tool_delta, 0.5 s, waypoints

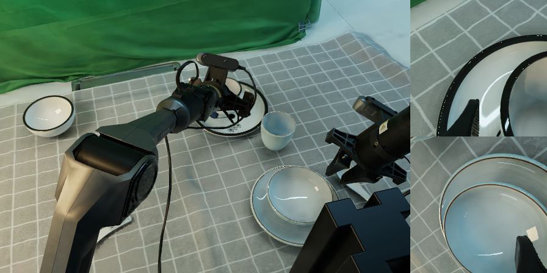R 244 553 367, -33 93 15, 86 36 -37, 25. L 48 603 619, 31 63 71, 92 0 -40, 99. Camera 661, 0 77 63, 100 0 0

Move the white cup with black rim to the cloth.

R640425531536482479501 L501501500500500500460
